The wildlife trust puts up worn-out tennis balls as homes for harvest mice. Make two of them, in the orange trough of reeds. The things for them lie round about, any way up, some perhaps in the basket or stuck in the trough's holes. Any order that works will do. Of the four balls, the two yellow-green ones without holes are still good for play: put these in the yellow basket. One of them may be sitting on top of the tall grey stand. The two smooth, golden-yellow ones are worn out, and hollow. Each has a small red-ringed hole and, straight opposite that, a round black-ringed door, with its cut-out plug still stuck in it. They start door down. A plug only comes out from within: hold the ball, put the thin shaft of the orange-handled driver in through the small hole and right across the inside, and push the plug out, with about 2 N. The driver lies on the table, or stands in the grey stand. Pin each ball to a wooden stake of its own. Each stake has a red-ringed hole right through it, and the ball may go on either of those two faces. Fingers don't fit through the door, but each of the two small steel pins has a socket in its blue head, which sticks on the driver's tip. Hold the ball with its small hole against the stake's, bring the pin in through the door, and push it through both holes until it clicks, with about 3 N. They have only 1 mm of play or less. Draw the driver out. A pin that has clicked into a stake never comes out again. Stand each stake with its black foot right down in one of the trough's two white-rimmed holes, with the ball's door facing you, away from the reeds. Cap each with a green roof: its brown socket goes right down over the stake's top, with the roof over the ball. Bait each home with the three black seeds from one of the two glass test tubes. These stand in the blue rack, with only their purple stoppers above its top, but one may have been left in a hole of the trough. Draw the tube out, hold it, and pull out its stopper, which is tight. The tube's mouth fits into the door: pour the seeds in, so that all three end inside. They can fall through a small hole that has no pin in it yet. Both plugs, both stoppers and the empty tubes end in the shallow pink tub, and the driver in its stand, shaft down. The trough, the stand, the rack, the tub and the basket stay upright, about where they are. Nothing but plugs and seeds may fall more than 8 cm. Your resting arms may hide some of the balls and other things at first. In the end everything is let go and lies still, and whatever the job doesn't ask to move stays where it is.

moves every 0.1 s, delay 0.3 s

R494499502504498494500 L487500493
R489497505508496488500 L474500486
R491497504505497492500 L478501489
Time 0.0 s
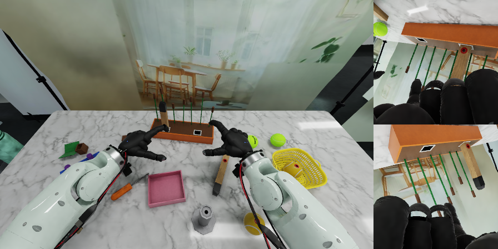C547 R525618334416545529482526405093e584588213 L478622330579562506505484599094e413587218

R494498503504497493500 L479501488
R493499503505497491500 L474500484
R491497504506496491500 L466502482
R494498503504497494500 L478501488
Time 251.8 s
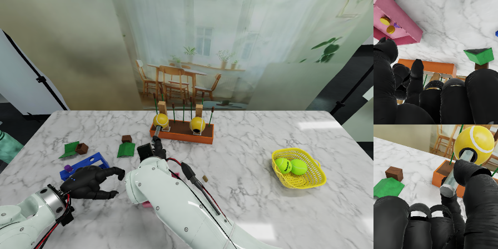C547 R473619339512490599536408486011e543587238 L446628297565576500500500600035e376537221

R500485506491500503493
R501482507490500503493
R501487505489500503493
R501491503489500502493
R501490504489500501493
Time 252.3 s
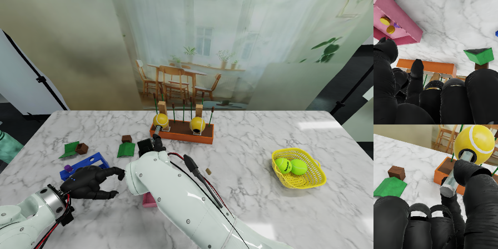C547 R473617339512500599538408495011e542586240 L446628297565576500500500600035e376537221

R501490504489500501493
R501491505489501502493
R500495502488500502493
R499498498489499502493
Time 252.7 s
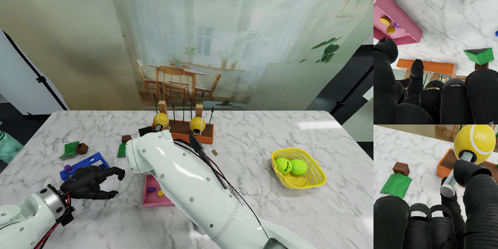C547 R474615340512518598540409512011e542582245 L446628297565576500500500600035e376537221

R499499498492500501493
R500499499497500500493e503495507
Re505497505
R502500501
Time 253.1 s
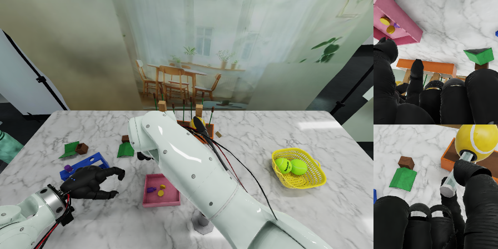C547 R474613339511534593542413527011e540579250 L446628297565576500500500600035e376537221

hold
hold
hold
hold
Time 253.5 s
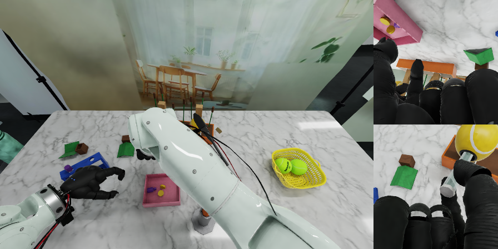C547 R473613339511536593542414528011e540578251 L446628297565576500500500600035e376537221

hold
hold
hold
hold
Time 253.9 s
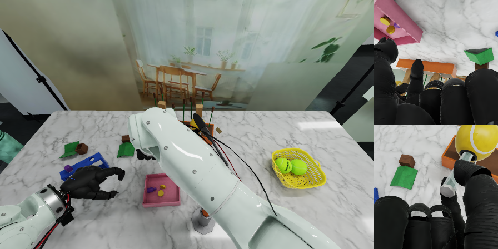C547 R473613339511536593542414528011e540578251 L446628297565576500500500600035e376537221

hold
hold
R499498495 L487496503500500502500
R498495489 L475492507500500503500
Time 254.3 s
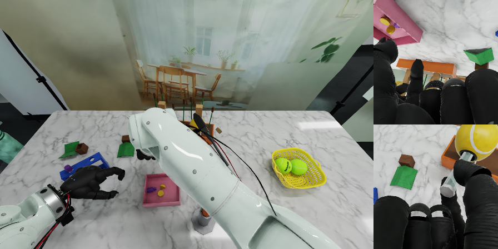C547 R474613339511535593542414528011e541578251 L446628297565576500500500600035e376537221

R497496487 L467489511500499504500
R498497489 L466489511501499504500
R499498490e509499503 L468489511501499503500
R500499485498502502493e513501502 L467489510500499503500
R501498481498502503493 L466488510501500504500
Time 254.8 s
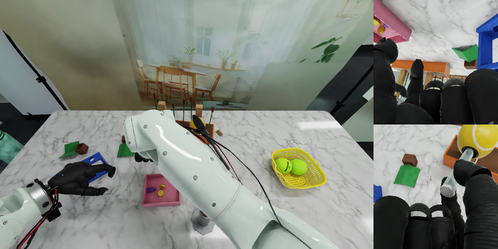C547 R473611336511535593542414528011e542579250 L436625299562579499501501600035e375534217

R500499479498502504493 L467489511501500504500
R503506478496504506493 L467489511500499503500
R506510478494506509493e514511487 L466488511501499504500
R508512479494507510493e515511486 L467489510501499504500
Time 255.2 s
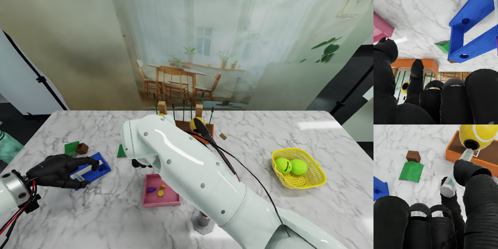C547 R473610330512538592546416528011e546580249 L423621302558582499501500600035e374530213

R510512481495506509493 L467489510501499503500
R508514479493506509493 L466489511501500503500
R509513480493507509493 L466490511500500504500
R510516477493508511493 L467496512500499504500
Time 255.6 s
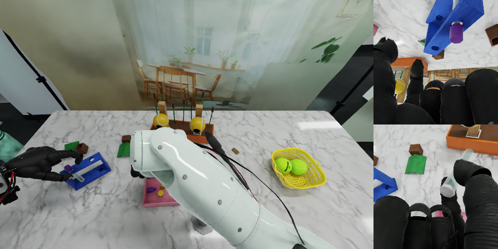C547 R475613321515545588559424529011e551585244 L410617306554584500500500600035e374528211

R513520474492510513493 L467502513501499504500
R514524472490511514493 L481503508
R513523475491510513493 L495501504
R509516484494506508493 L502500501
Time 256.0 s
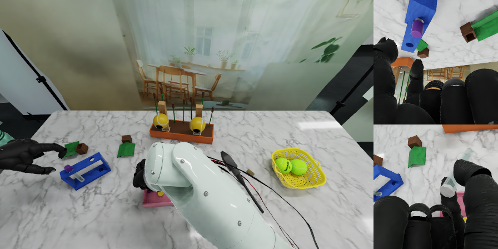C547 R479619313516556582572437529011e553590233 L396614310549587500500500600035e374528211

R506516489496504506493 L502500501
R504515492497503505493
R504517490496503504493
R503513493497503504493e492502483
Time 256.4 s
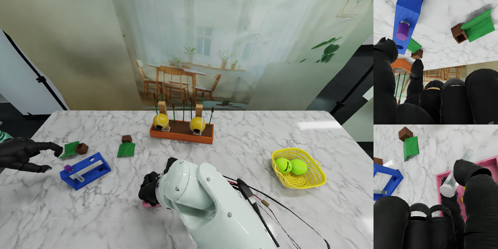C547 R483626305515566574584452525011e555594219 L393615311548588501499500600035e374529213

R502509495498502502493e492501487
R501509497
R500509499
R500509499
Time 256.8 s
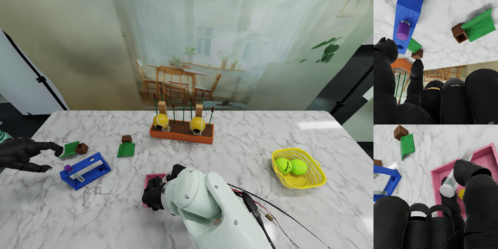C547 R484631303514569571587457523011e553595213 L393615311548588501499500600035e374529213

R499508498
R499509498
R500508498
R500505499499500500526
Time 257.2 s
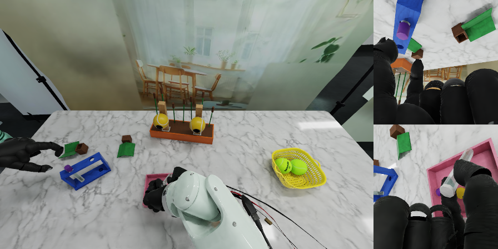C547 R485634302515569571588458523011e552595211 L393615311548588501499500600035e374529213

R500502499499500500526
R499501500500500501515
hold
hold
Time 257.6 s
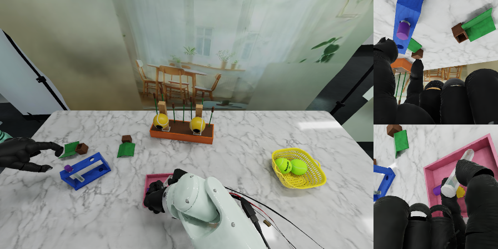C547 R485636302515569571587458523021e552595211 L393615311548588501499500600035e374529213

hold
hold
hold
hold
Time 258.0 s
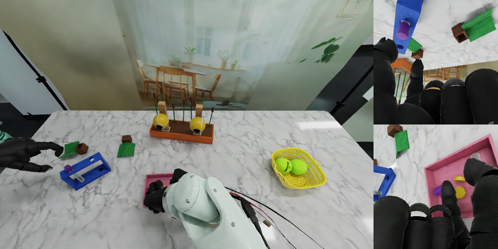C547 R484636302514569571588458523029e552595211 L393615311548588501499500600035e374529213

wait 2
R500488500 L506510501500500499500
R500478500 L510518502
R500479502 L508517499
R500483501 L505513498499500499500
R501485500 L504512499
R500485501 L505512499
R501488501 L504509499
